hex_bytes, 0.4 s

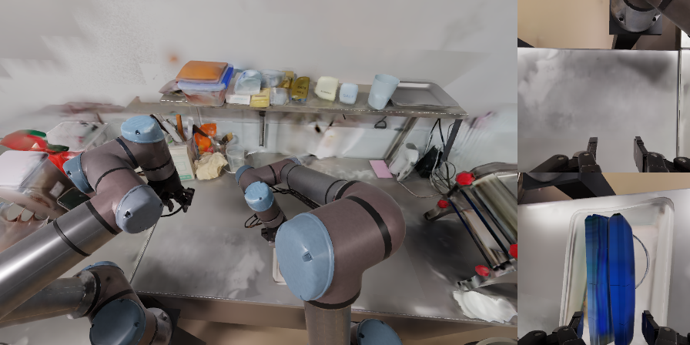R 119 773 362, 38 93 0, -93 38 0, 63. L -252 592 386, 0 100 0, -100 0 7, 41. Camera 897, 1 74 67, 100 -1 0

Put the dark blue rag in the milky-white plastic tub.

7F775D5278008008004748008008008008008008A3
